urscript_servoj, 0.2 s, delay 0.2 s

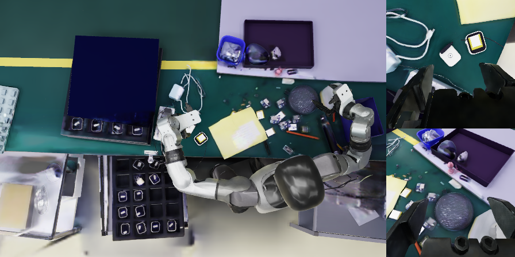R joints 0 -49 -49 -37 21 82 63, 236 -277 162, 74 31 -60, 37 -93 -3, 81. L joints -55 70 -34 23 -9 6 -92, 292 227 98, 0 -38 -93, -100 -1 0, 61. Camera 70 269 1400, 16 -5 -99, -32 -95 0
servoj([-0.0020, -0.8491, -0.8614, -0.6422, 0.3581, 1.4293, 1.0948]) # right
rq_move(0) # right
servoj([-0.9621, 1.2247, -0.5974, 0.4008, -0.1503, 0.1126, -1.6028]) # left
rq_move(64) # left

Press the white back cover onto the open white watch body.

servoj([-1.1479, 1.0486, -0.8877, 0.6164, 0.0786, -0.4184, -1.5663]) # left
rq_move(68) # left
